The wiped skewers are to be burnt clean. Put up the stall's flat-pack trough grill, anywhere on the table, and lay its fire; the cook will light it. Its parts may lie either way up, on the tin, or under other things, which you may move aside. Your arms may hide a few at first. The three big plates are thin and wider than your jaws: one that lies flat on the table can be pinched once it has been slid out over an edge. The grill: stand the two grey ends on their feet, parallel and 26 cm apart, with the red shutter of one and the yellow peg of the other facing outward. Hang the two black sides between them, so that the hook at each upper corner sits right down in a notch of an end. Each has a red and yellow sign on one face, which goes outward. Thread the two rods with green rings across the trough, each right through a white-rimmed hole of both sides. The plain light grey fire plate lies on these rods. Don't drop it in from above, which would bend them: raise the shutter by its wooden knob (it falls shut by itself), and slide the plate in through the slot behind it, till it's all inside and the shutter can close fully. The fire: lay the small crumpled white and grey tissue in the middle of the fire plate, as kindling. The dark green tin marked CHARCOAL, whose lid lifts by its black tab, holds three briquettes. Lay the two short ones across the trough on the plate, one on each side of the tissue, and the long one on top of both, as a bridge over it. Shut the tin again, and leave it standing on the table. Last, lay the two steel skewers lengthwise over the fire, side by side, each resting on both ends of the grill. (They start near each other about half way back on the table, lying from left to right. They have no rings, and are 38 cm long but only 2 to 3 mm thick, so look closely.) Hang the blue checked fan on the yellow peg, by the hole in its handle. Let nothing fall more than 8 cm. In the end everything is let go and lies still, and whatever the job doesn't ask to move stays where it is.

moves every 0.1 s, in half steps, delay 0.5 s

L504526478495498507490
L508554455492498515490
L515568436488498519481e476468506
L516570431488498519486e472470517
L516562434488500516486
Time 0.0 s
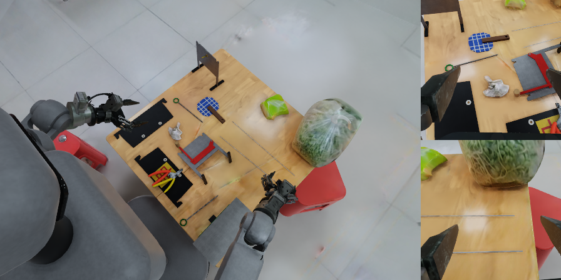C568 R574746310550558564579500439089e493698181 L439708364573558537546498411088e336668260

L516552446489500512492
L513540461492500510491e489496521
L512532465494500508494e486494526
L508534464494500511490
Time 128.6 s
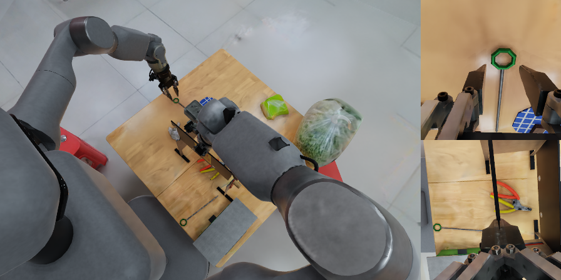C568 R496701322487598513568499573004e539571249 L457770416520596481566501575036e412629378

Re494496505 Le510498499
hold
hold
hold
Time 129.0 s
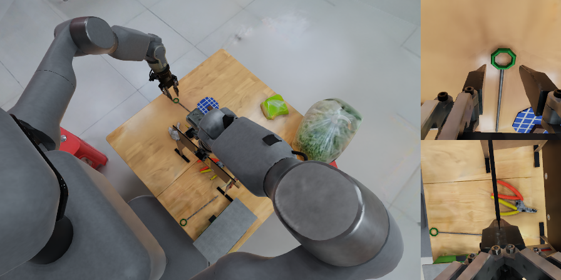C568 R496710322486598512569500573004e537572254 L457770416520596481566501575036e412629378

hold
hold
hold
hold
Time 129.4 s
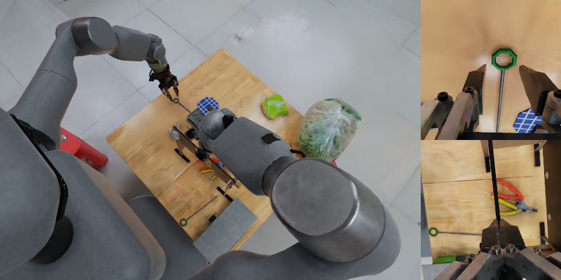C568 R496711322486598512569500573004e537572255 L457770416520596481566501575036e413629377

hold
R499506499
R497512500
R497514497e486496515
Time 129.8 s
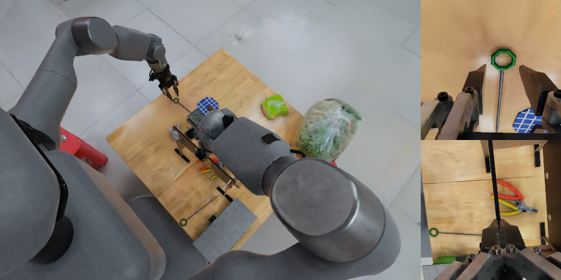C568 R496711322486598512569501573004e537572255 L457770416520596481566501575036e413629377

R497516497e484494518
R503514497499498496497
R501512499
R499514499
R500516497
R500516497
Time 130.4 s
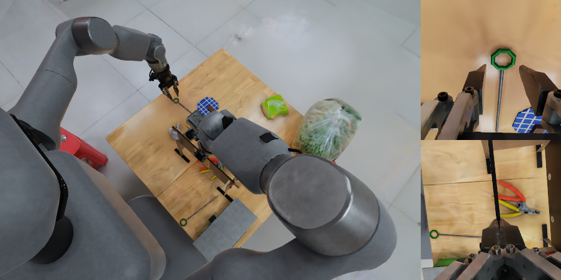C568 R495712322486598512569501573004e536572256 L457770416520596481566501575036e413629377

R499514499
R499516499
R499514499
R499516499
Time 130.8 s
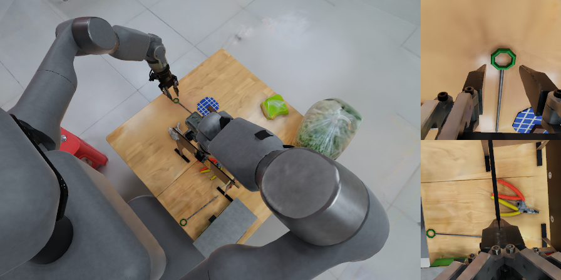C568 R495715322487598512568500573004e534572258 L457770416520596481566501575036e413629377

R500516500
R499516499
R500516500
R499516499
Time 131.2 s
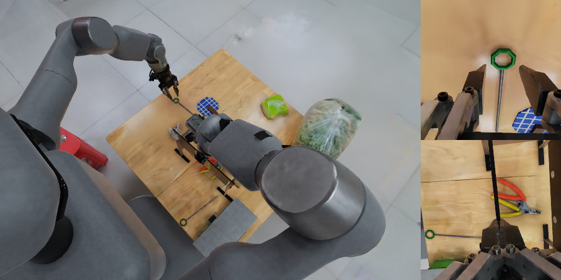C568 R495717321487598512568500573004e535574260 L457770416520596481566501575036e413629377

R500514497e511518501
R500514497e511520501
R497516500
R499514501
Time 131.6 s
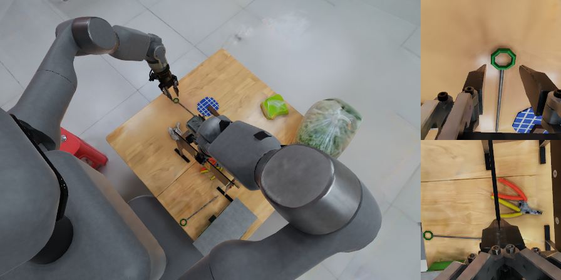C568 R495720322487598512568500573004e535576261 L457770416520596481566501575036e413629377

R497514500
R500516500
R499514499
R499514499
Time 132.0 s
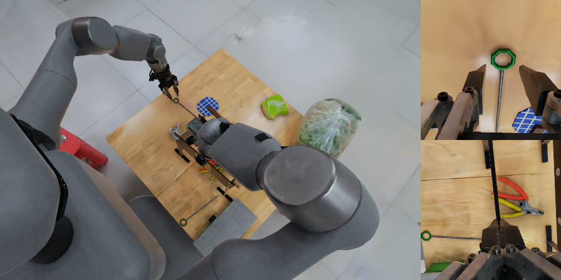C568 R496723321487598512568500573004e536579261 L457770416520596481566501575036e413629377

R499516499
R499516499
R500516500e511520501
R501516501e513522499
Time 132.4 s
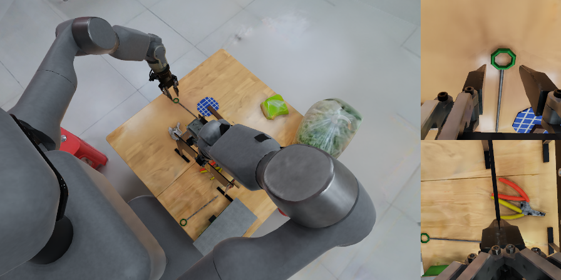C568 R495725322487598512568500573004e537581262 L457770416520596481566501575036e413629377

R500512500
R499512501
R499514501
R500512500
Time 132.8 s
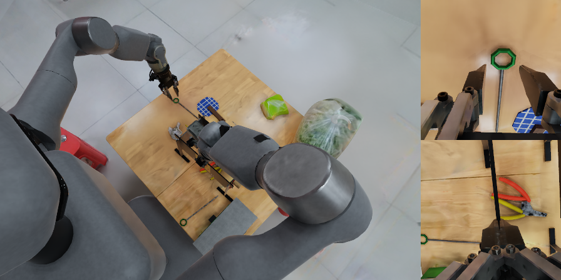C568 R495728322487598512568500573004e537583263 L457770416520596481566501575036e413629377

R499512499
R499514499
R500510500
R499506499
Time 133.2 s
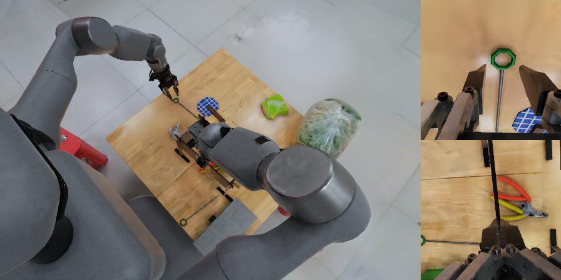C568 R496730322487598512568500573004e538586264 L457770416520596481566501575036e413629377

R500500500
hold
hold
hold
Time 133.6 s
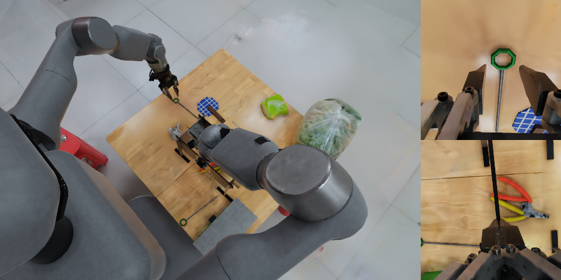C568 R496732322487598512568500573004e539587264 L457770416520596481566501575036e414629377

R500500500500500500522 L503514497
R500500500500500500522 L506526497
R504472496500500500518 L503526497
R506442492500500500506 L500518503
R509440495 L498510504
R522454480 L499504501501500499463
R536462459 L499502501501500499463
R534472464 L496502498500500500472e510498499
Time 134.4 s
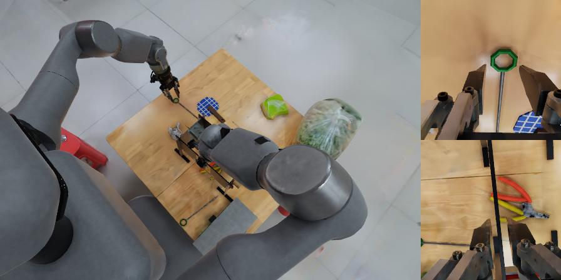C568 R496732322487598512568500573018e539587265 L458772415520596481566501575036e415631377

R530482468 L494502500500500503472e511498498
R530486465 L494502500500502503472
R535486461e498470464 L497502500
R532484463e493468468
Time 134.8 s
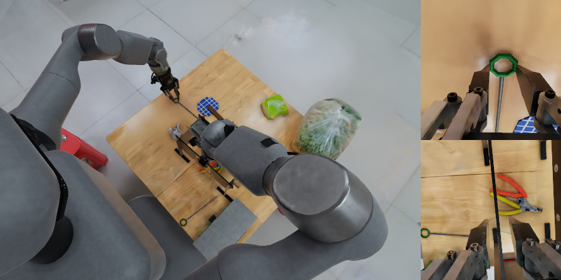C568 R499721319487598512568500573024e539579257 L458775415521596481566500575029e415633377

R534484464
R532486463
R533486462
R535484461
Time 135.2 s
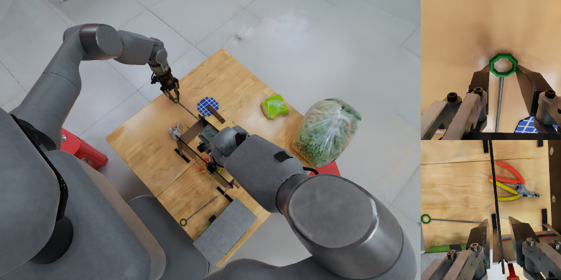C568 R505717313487598512568500573024e541574249 L458775415520596481567501574029e416633376

R536488459e495474464
R536492459e492476467
R538502458
R533508462
